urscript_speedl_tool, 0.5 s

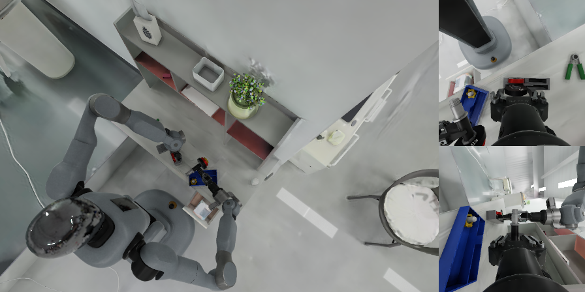R -120 1483 251, -64 8 77, 6 -99 15, 22. L -245 1531 335, -10 99 -4, -40 0 92, 72. Camera 1611, 0 97 25, 100 0 0

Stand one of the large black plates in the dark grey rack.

speedl(in_tool([0.000, 0.000, 0.000, 0.00, 0.00, 0.00]), a=5) # right
rq_move(255) # right
speedl(in_tool([-0.001, -0.001, 0.006, 0.00, -0.01, 0.00]), a=5) # left
rq_move(179) # left
